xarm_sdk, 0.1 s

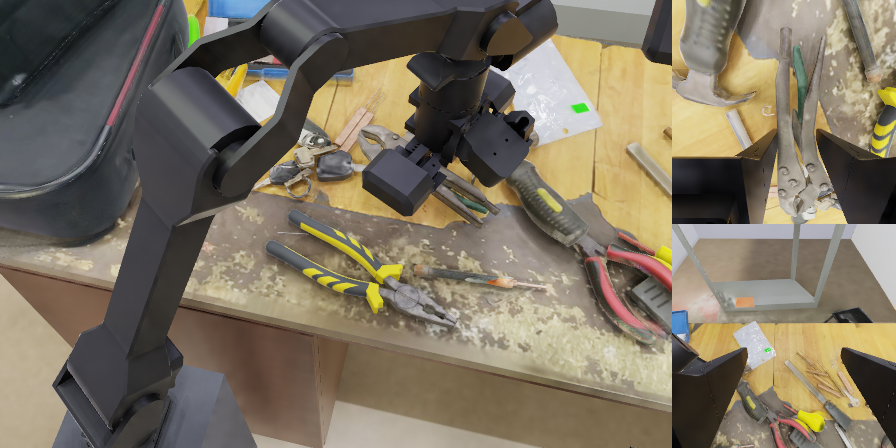R 354 -229 287, 77 -1 -64, -1 -100 0, 86. L 322 -4 48, 0 1 -100, -90 44 1, 32. Camera -118 -2 717, 47 11 -88, 23 -97 0
right.set_servo_cartesian([353.8, -229.1, 287.2, 179.6, -50.1, 0.0])
right.set_gripper_position(850)
left.set_servo_cartesian([321.7, -4.1, 48.1, 179.7, 0.3, -116.2])
left.set_gripper_position(321)

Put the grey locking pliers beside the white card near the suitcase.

right.set_servo_cartesian([353.8, -229.1, 287.0, 179.6, -50.1, -0.1])
left.set_servo_cartesian([322.6, -2.3, 62.5, 180.3, 0.3, -116.3])
left.set_gripper_position(0)
